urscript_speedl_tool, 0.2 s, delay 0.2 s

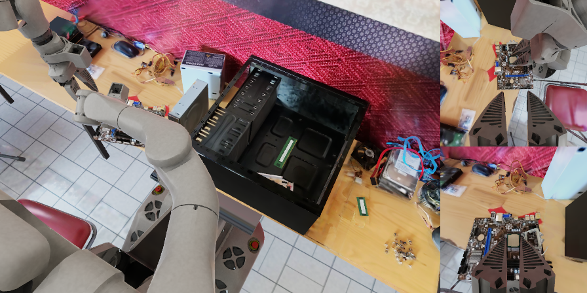R -300 926 661, 9 87 49, 98 0 -18, 34. L -432 822 687, 18 98 -3, -18 1 -98, 61. Camera 957, 0 86 51, 100 0 0

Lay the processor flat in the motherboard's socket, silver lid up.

speedl(in_tool([0.003, -0.001, -0.001, 0.00, 0.00, 0.00]), a=5) # right
rq_move(196) # right
speedl(in_tool([0.000, 0.000, 0.000, 0.00, 0.00, 0.00]), a=5) # left
rq_move(126) # left
